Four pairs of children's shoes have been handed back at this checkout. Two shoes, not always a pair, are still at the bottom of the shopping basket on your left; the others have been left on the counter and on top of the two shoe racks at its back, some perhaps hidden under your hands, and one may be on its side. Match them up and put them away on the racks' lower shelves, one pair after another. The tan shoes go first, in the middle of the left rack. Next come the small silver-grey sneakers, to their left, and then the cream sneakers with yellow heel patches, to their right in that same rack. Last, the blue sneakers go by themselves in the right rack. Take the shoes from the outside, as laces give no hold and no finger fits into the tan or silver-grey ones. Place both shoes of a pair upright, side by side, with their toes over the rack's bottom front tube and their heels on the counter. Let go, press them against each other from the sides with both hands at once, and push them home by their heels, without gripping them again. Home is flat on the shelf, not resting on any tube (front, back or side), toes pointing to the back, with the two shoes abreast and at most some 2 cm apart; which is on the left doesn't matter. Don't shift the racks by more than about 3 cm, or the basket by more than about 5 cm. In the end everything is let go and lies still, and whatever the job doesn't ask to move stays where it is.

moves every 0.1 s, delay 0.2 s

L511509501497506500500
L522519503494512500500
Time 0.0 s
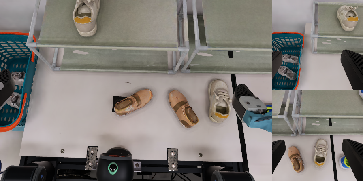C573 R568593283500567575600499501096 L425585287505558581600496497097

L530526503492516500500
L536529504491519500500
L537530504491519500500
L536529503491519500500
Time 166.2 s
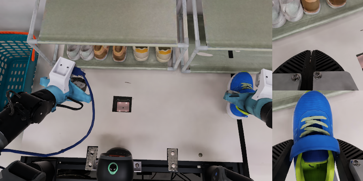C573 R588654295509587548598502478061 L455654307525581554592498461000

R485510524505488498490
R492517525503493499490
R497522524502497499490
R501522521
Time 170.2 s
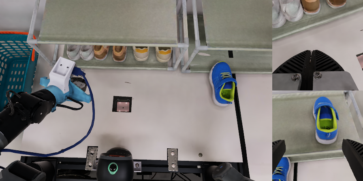C573 R624601322502566575600504495096 L455654307525581554592498461000

R508492502502498499500
R509492502502498499500
R508493501502498499500
R507493501
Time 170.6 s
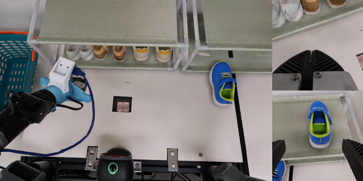C573 R629600324501564577600503496096 L455654307525581554592498461000

R506493501502498499500
R506493501
R505493501
R503494500
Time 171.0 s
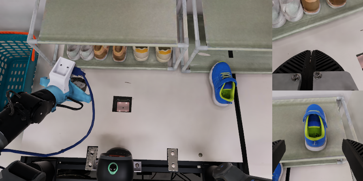C573 R632599324501563578600503496096 L455654307525581554592498461000

R500495499
R498496498
R498496498
R498496498
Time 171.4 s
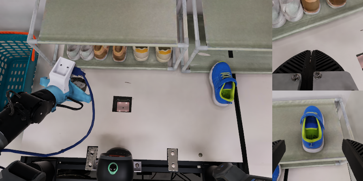C573 R634598325501562578600502497096 L455654307525581554592498461000

R498496498
R498497498
R498497499
R499498499
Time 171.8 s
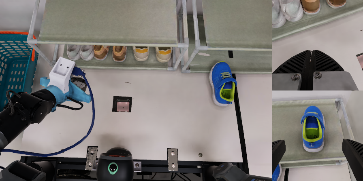C573 R633598325501562578600503497096 L455654307525581554592498461000

hold
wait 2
R499505511498500499500
R498512523495500498500
R498520531492500499500
